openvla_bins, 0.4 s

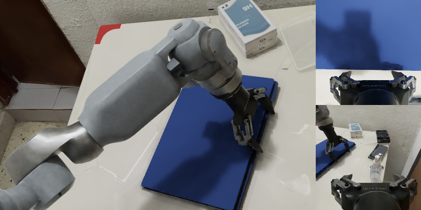R 374 133 664, 9 -35 93, 95 -25 -19, 102. L 248 63 952, 61 58 55, 37 -81 45, 102. Camera 862, -28 -56 -78

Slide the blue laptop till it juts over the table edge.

128 128 128 128 128 128 255 71 119 154 125 120 115 255
